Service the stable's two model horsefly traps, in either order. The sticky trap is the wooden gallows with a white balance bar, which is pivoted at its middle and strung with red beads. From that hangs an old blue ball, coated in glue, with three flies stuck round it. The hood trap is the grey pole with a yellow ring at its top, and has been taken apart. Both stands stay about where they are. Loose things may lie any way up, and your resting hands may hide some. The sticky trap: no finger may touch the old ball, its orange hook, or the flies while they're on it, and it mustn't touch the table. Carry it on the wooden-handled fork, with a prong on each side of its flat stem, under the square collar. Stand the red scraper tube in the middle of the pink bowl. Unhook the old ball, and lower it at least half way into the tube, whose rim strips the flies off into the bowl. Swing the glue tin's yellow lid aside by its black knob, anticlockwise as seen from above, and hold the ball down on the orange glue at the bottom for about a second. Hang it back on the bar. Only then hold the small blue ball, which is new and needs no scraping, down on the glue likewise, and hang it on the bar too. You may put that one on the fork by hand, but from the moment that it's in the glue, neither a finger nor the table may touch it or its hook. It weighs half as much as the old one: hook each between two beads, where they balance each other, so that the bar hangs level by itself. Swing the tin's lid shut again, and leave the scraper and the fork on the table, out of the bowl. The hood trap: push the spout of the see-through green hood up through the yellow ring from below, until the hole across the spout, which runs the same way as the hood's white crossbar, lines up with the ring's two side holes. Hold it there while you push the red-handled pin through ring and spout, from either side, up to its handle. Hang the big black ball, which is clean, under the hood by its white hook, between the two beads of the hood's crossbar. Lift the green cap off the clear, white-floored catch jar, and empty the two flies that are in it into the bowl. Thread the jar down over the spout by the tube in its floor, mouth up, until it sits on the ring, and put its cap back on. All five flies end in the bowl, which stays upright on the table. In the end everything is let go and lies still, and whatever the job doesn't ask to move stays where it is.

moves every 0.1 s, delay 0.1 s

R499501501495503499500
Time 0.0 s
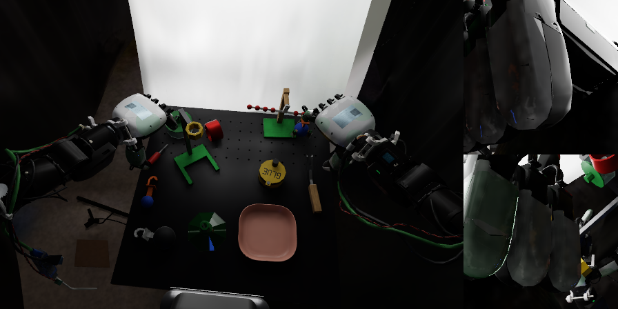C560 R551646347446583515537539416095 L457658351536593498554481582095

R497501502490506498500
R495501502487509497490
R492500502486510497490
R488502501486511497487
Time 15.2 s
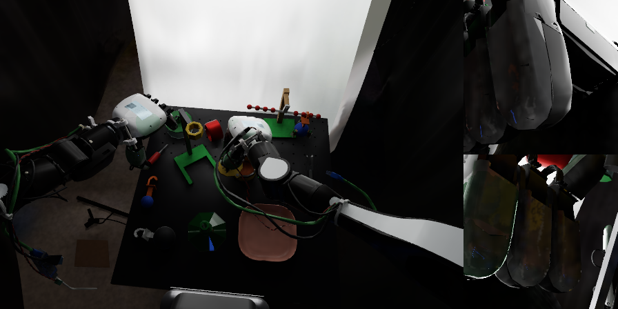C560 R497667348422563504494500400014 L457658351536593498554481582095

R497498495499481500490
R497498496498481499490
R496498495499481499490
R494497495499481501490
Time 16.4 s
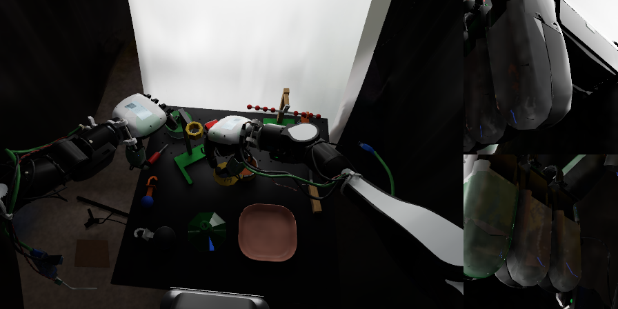C560 R493666338442562448567499426014 L457658351536593498554481582095

R498498496500488501490
R499499497500489500490
R498499497501488500490
R498498495501486501490
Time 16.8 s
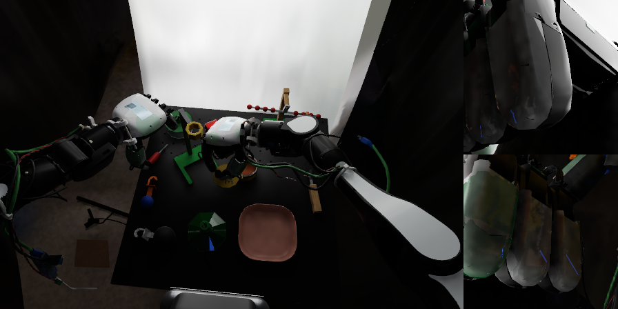C560 R493666336450562440577499436014 L457658351536593498554481582095

R498498496501488501490
R497498499500494500520
R497498501500498500520
R497498502501500501514
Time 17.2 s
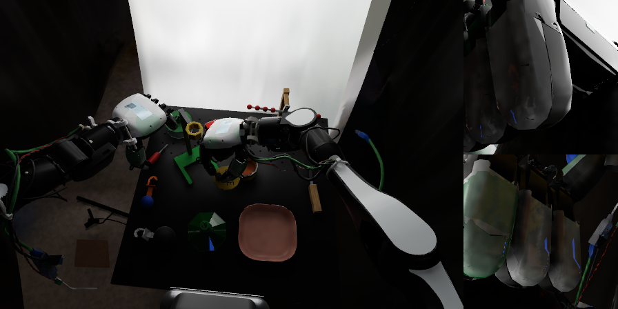C560 R494666335458562434584500446019 L457658351536593498554481582095

R498499501501500501510
R500499501500500500507
R500499501500500500506
R499499501500500500505
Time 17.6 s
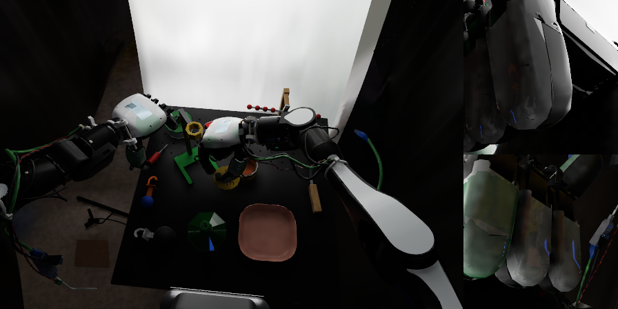C560 R493666335458562434584500446023 L457658351536593498554481582095

R500499501500500500505
R499499500500500500505
R500500500
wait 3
R504494506 L503496512502501500500
R508487513 L505491524503501500500
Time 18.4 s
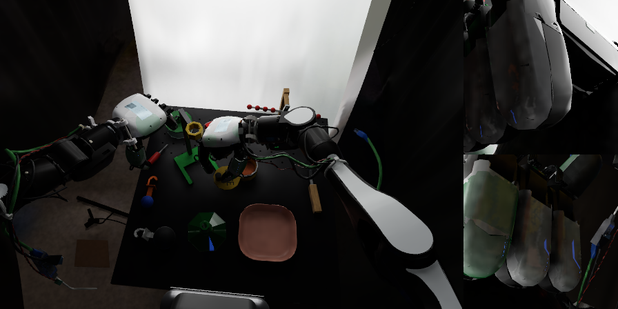C560 R493666335458562434584500446024 L457658352536593498555481582095

R512486515504500500500 L511489533505501501500
R514489513506499499500 L517489535506502501500
R514492508505499499500 L520491529505503501500
R515496503507498498500 L522493529505504501493
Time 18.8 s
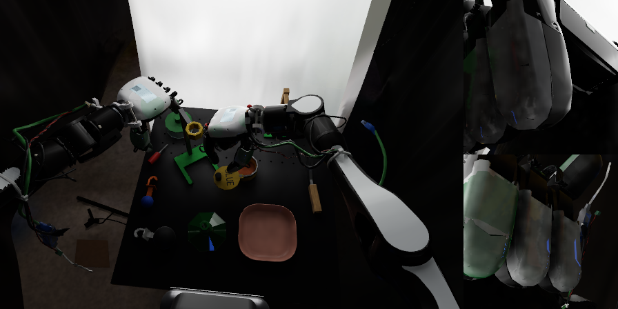C560 R497662339460565436585502448024 L459654363534594502556477579095

R517500501510498497500 L524493531506504501493
R521501499511498497500 L526492534507504501495
R517500499507499498500 L522495521504503500500
R518501498507500498500 L527496517503503501500
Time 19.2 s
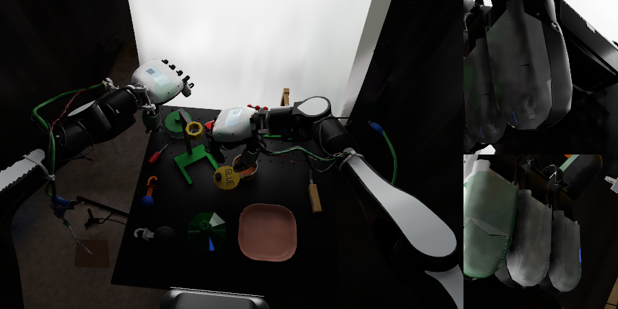C560 R501661339465574443588505452024 L465652374532594508560473575090

R519502498511498497500 L532496519503504501500
R521502496511497497500 L536494522504504501500
R522502496510498497500 L542496513502503500494
R523502497511499497500 L547498503500502499494
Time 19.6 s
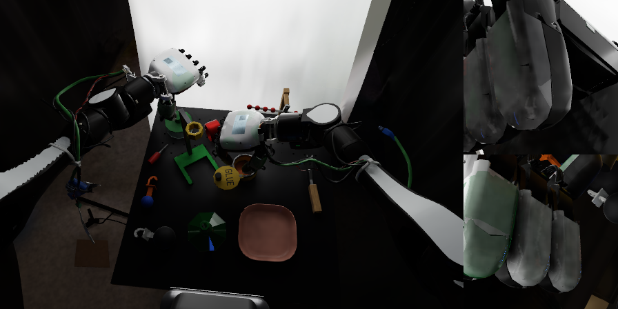C560 R507662339471584455590509458024 L475650382530595511563471572088

R522502496511498497500 L549499498498501500500
R517502496506500498500 L536499497
R517502497506500498500 L535498495498499500500
R518502498510498497500 L536500492496496500500
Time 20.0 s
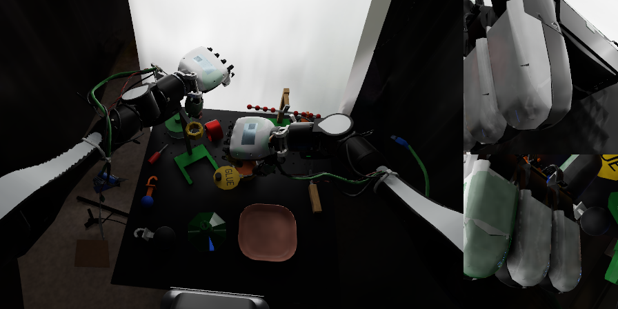C560 R512662338475591466592511462024 L490650381531595509563473573085

R521502496511498497500 L540500490495495501500
R516502496506499498500 L531499492497499501500
R520503496508499497500 L535499490496495500500
R523503497514497496500 L537501490494488500500
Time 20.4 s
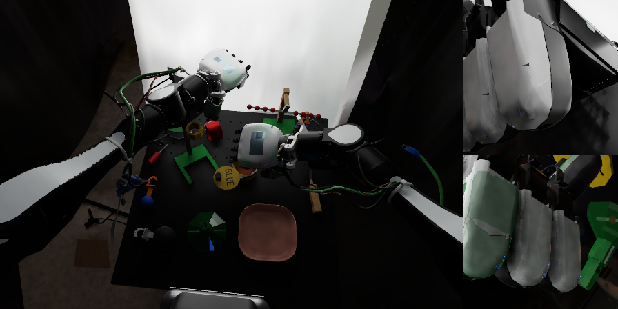C560 R516663337479595476594513468024 L499650379529596506558478578085

R520503494509498497500 L529500492497491501500
R524503494509499497500 L527502493498491501495
R526503496515497496500 L523505494496485500495
R530505493516497495500 L518510495496481500495
